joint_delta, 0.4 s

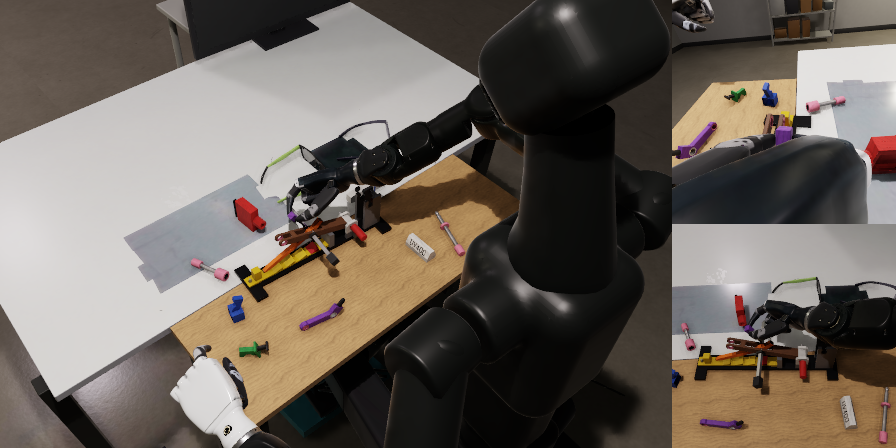R joints -85 -19 107 21 82 3 -18, 503 107 105, -18 92 -35, 98 15 -10, 13, tips -30 90 168, -32 129 175, -33 99 117, -52 101 114, -69 103 109. L joints 32 36 31 -36 12 4 -5, 277 395 163, 78 -40 -49, 63 44 64, 25, tips -7 88 173, -7 135 184, 6 98 122, 25 101 123, 44 103 122. Camera -267 552 1054, 55 -39 -74, -58 -81 0

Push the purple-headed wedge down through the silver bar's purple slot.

R525488495502488463508487t500500500m500500500 L500500500500500500500504t500500500i500500500
